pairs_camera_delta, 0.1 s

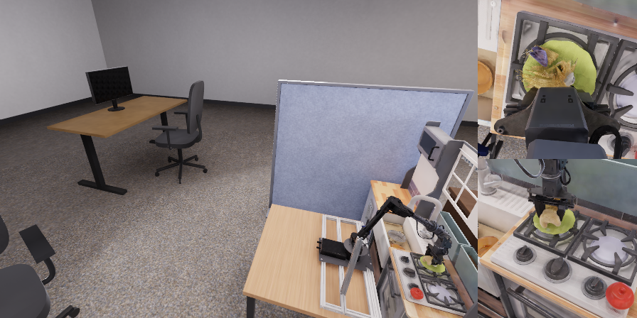R 914 478 1133, 1 89 46, -8 46 -88, 36. Camera 997, 0 -89 -46

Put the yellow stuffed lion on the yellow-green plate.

position x=+1 y=+5 z=+0 rotation rx=-0.3 ry=+0.1 rz=-0.8 grip=-36
